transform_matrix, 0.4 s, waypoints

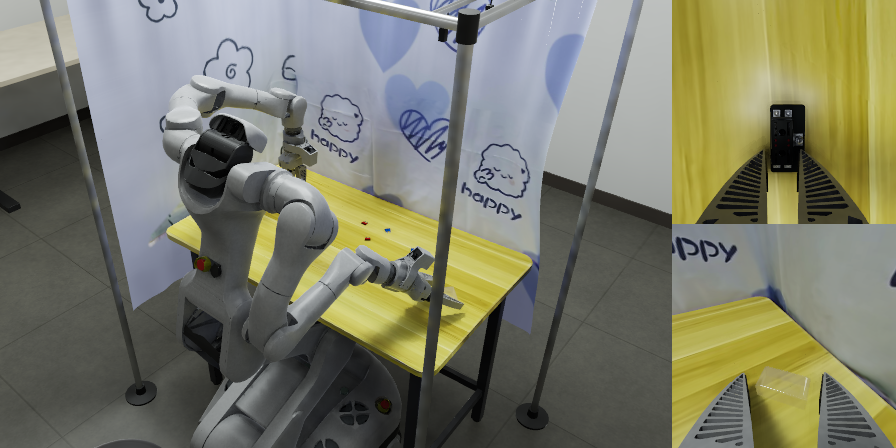R 448 -333 26, 73 -38 -57, -47 -88 0, 95. L 562 362 32, 0 0 -100, -100 4 0, 41. Camera -849 -995 1239, 63 53 -56, 64 -77 0
right matrix: 0.500 -0.468 0.729 0.448 -0.267 -0.884 -0.384 -0.333 0.823 -0.003 -0.567 0.026; gripper: 0.095
left matrix: -0.040 -0.999 -0.002 0.562 -0.999 0.040 0.001 0.362 0.000 0.002 -1.000 0.032; gripper: 0.041

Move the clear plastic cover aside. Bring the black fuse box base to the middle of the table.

right matrix: 0.498 -0.466 0.731 0.455 -0.264 -0.885 -0.384 -0.335 0.826 -0.002 -0.564 0.021
left matrix: -0.042 -0.999 0.000 0.564 -0.999 0.042 0.003 0.362 -0.003 0.000 -1.000 0.030; gripper: 0.042
